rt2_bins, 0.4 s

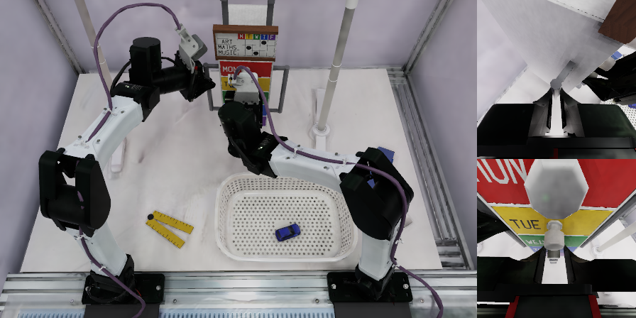R 422 -8 224, 98 -7 -16, -7 -100 3, 36. L 465 86 262, 54 -79 -30, -83 -55 -4, 12. Camera -175 0 944, 51 2 -86, 0 -100 -2

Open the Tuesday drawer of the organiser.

0 104 131 137 128 129 129 151 128 128 128 127 129 127 255
